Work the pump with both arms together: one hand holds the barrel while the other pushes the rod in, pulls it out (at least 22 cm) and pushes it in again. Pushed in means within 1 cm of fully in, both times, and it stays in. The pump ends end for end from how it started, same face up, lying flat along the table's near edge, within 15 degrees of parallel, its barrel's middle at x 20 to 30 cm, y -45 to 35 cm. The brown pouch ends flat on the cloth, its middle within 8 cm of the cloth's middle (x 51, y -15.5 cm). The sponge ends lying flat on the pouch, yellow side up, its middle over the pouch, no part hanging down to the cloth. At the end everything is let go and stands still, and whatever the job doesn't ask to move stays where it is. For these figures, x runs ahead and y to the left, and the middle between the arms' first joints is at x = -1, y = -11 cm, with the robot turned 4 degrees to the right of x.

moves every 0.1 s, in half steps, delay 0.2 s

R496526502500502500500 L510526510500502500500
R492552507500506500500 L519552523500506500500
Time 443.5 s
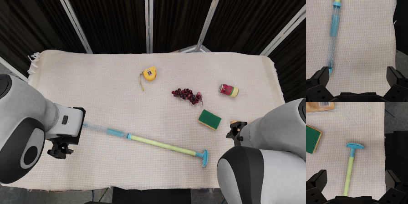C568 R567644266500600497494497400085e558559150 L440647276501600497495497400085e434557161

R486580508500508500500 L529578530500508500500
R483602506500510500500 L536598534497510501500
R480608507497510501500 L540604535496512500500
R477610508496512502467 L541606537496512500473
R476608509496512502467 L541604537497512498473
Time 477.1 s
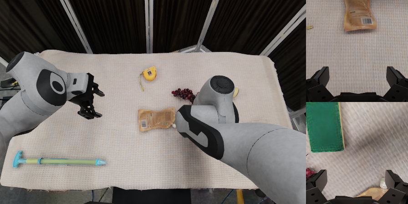C568 R557695311499600501445501416084e559557220 L453671314548588500502499400085e434552214

R571488497497494498500 L542492531503504470500
R568490498497492498500 L542492531505504471500
R564492497497494498500 L538494531504502472500
R549496496496494500500 L531494527506502478500
R539498497496496500500 L526496524505502480500
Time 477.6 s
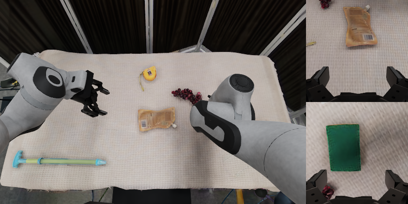C568 R570694312500600502448501415084e562557220 L459670316560580499501498400085e434554218

R532500497 L524494523506502481500
R529502498 L521494524505502482500
R527504497 L521494524507502483500
R525504496 L519494523506502485500
R524504495 L519494523506502485500
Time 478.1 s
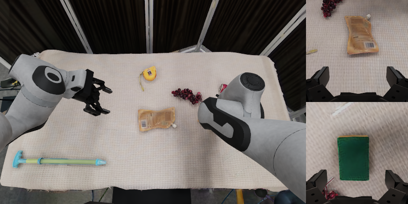C568 R576693313500600502449502414084e564558220 L461669317565576499501498400085e434554220

R524502495496496500500 L520494521506502485500
R521502496 L520494521506502485500
R516502496 L516496521505502487500
R510502494 L514496520506502490500
R507502492 L514496520506502490500
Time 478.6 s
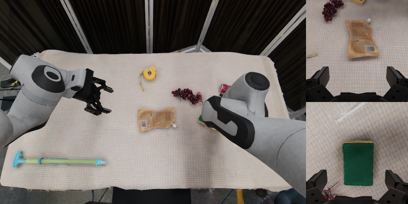C568 R580693313501600502450502413084e564558221 L462669318567574499501497400085e434555221

R504502493 L514496520506502490500
R504502493 L510498515505502491500
R504502493 L506500510503502495500
R504502498 L501500505
hold
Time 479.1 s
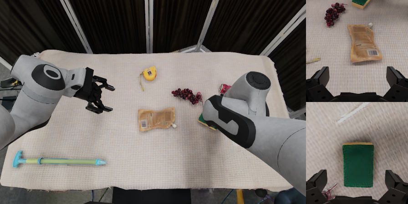C568 R580693312500600500450500413084e565558221 L464669320570571500500500400085e434555223

hold
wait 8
R499526497
R499552497
R501580498
R501600498
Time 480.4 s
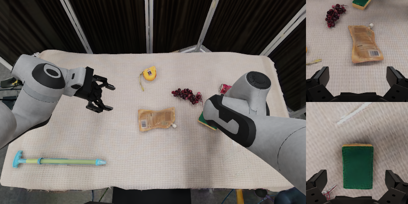C568 R581695312500600499451499413084e565559224 L464669321571571500500500400085e434556224

R500586500
R498572499
R496554502
R496536507
R495526509
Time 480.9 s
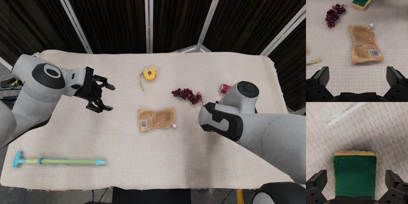C568 R581710311501600498451499413084e565564232 L464669321571571500500500400085e434556224

R494516510
R494512510
R494506510
R493504508
R493502508
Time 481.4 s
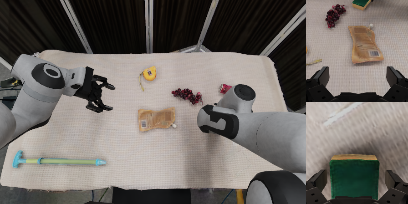C568 R582714311502600498451499413084e566566235 L464668321571571500500500400085e434556224

R493502508
R493500508504502505475
R493500508504502505475
R495500504503500502477
R499500502502500501493
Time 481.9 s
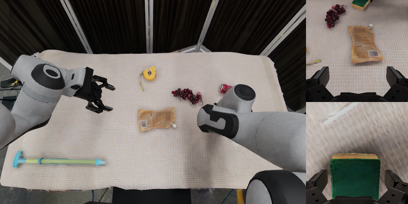C568 R581714312500600499451499413067e566567235 L464668320571571500500500400085e434555223

hold
hold
R501482498 L506500501499500497500
R499464497 L511498501500500493500
R489436499502498508500 L516496500500500488500
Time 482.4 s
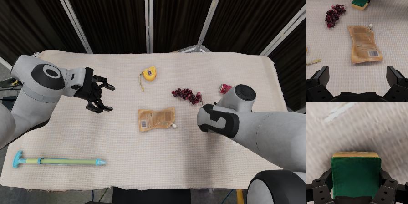C568 R581714312500600500451500413060e566566234 L464668320571571500500500400085e434555223

R480408498504496516500 L521494500500500484500
R473392494504494521500 L519496499501500482500
R460386493506492529500 L521498500502502480500
R444392489508490534500 L522498501503502479500
R446416485505490531500 L521502503501502482500
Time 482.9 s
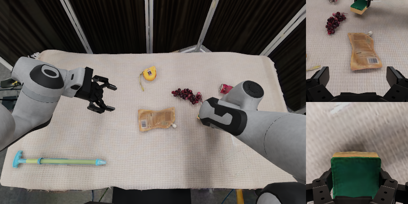C568 R578703315490599503453498412060e567563229 L467666319576564500501499400085e434555223

R436432484508488534500 L525504505502502480500
R426442485508488539500 L528504507501502478500
R417448485509486544500 L531506506501502475500
R413450487510484547500 L533508507502502473500
R415450491511484550500 L532510509502502473500
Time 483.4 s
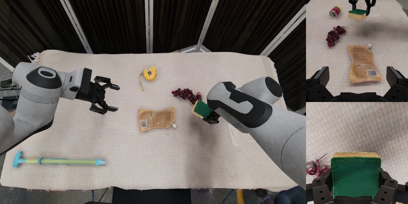C568 R565692316465593508460493409060e568559222 L472663318584554501501500400085e433556224

R416450494512484551500 L532510509502502473500
R419452497512484551500 L532508509500502472500
R420456498512484551500 L533508510500502472500
R419460500511484550500 L533506510501502470500
R420466503511484550500 L533506510502502471500
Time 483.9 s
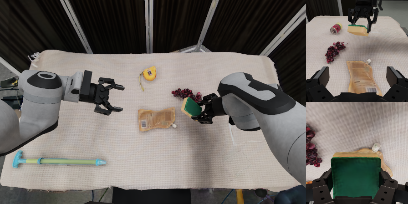C568 R549684315436576512471490405060e569559222 L477661318592540501501499400085e433557227

R419470504510484552500 L533506510502502471500
R416472505511484553500 L532508512502502471500
R415472507510484554500 L532508512502502473500
R414470506510482554500 L532508512502502473500
R411468507510482554500 L534506513501502470500
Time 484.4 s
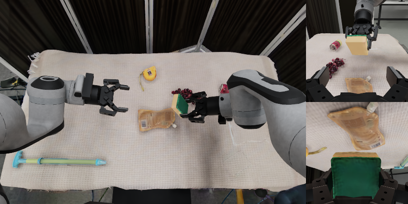C568 R533678316414550511483492402060e572562226 L483658317597524501501500400085e432559232

R409466506511482553500 L534506513501502470500
R434476503506486538500 L524510514501502478500
R437478501504488532500 L519512515501502482500
R440474500504488530500 L515512518502502485500
R438470499505488531500 L515510518502500485500
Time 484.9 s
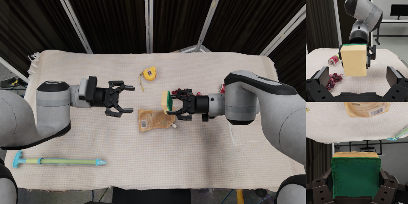C568 R519673318403523507492496400060e576568235 L488657316600510501501499400085e432561236

R446476497503488527500 L514510520502500488500
R455480495501490522500 L512514519501502489500
R462486494500492516500 L511514518502502492500
R467486493499492513500 L509514517502502492500
R471486490499492511500 L508514518502500492500
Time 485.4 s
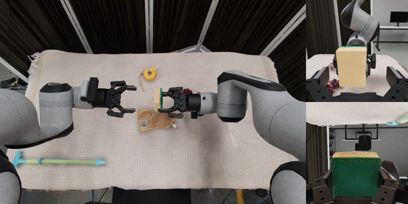C568 R509669319400508504496500400060e578572239 L489656316600504501501499400085e432562237

R474486490499492511500 L508516518502500492500
R475488491499492511500 L508516518501502494500
R474490490499492511500 L507516516501502494500
R474492490499492509500 L507516516501502494500
R478494490498492508500 L506516517501502494500
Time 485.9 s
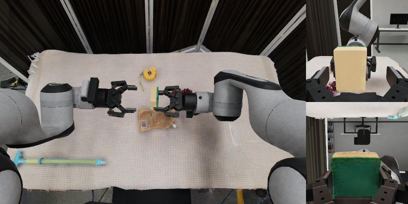C568 R506667320400503503497501400060e578574241 L490655316600503501501499400085e432563238

R484496488497492505500 L506516517501500494500
R488498489495492504500 L504518516
R491498488496494502500 L503514511
R492498486496494502500 L501510505
R492498486496494502500
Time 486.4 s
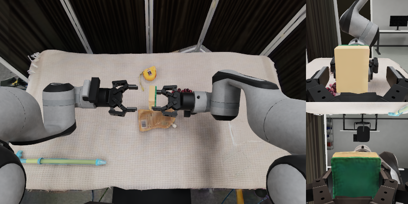C568 R504667320400501503497501400060e578575242 L491657318600500501501500400085e431565241

R491500488496494502500 L500496500
R494502490497494501500 L499492497
R497504494 L499492497
R500502496 L500494496
R504502498 L500494496
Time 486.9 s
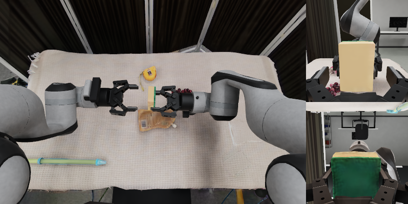C568 R503666319400499501499501400060e578575242 L491658319600499500500500400085e431566243

R504500498 L500494496
R504500498 L500494496
L500494496
R500500496 L500494496
L500496496
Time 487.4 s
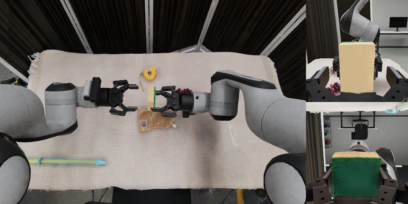C568 R503666319400499500500500400060e577575242 L491658319600499500500500400085e431566243

L501500494
L500502496
L500504496
hold
hold
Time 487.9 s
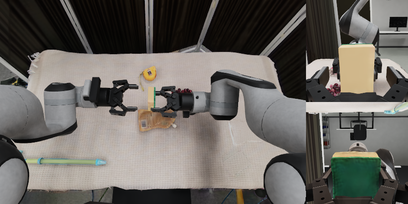C568 R503666319400500499501500400060e577575242 L491657318600499500500500400085e431565242

hold
hold
hold
L529496502
L558494503
L577492503
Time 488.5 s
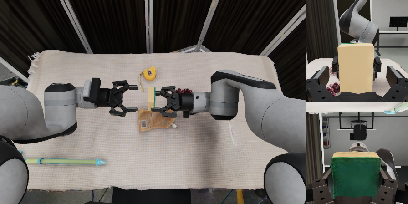C568 R503666319400500499501500400060e577575242 L491658318600500501501500400085e432565242

L583494499
L568496498
L548498497
L528500500
L516500500
